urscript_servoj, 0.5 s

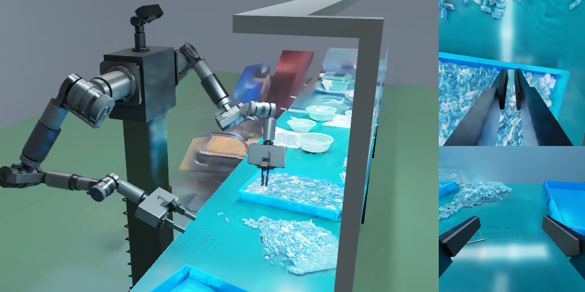R joints 61 -74 -77 -119 27 24 -7, 368 -412 112, 93 0 -37, 0 -100 -1, 80. L joints -131 -101 144 -74 -35 92 28, 520 32 93, 1 -28 -96, -100 -4 0, 8. Camera 946 -1678 893, -32 88 -34, 94 34 0
servoj([1.0577, -1.2925, -1.3493, -2.0763, 0.4757, 0.4212, -0.1256]) # right
rq_move(0) # right
servoj([-2.2793, -1.7622, 2.5142, -1.2966, -0.6193, 1.6033, 0.4847]) # left
rq_move(229) # left

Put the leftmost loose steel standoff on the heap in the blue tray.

servoj([-2.3581, -1.5896, 2.4033, -1.1998, -0.7368, 1.5553, 0.7096]) # left
rq_move(255) # left
